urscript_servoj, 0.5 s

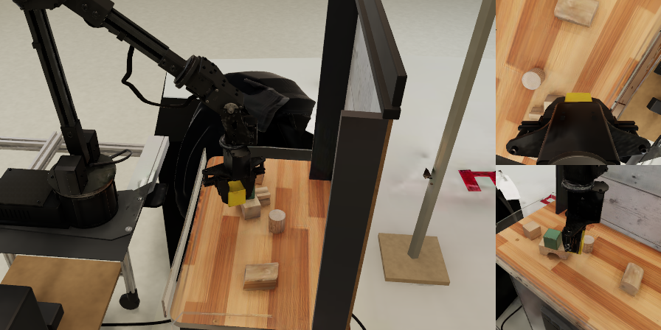R joints 2 -4 41 0 52 67, 237 9 90, 0 -1 -100, -91 -42 0, 28. Camera 301 -599 613, -6 79 -61, 100 7 1
servoj([0.0267, -0.0681, 0.7167, -0.0031, 0.9082, 1.1650])
rq_move(125)

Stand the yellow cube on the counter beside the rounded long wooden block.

servoj([-0.2056, -0.0032, 0.8041, 0.0130, 0.7383, 0.9342])
rq_move(189)
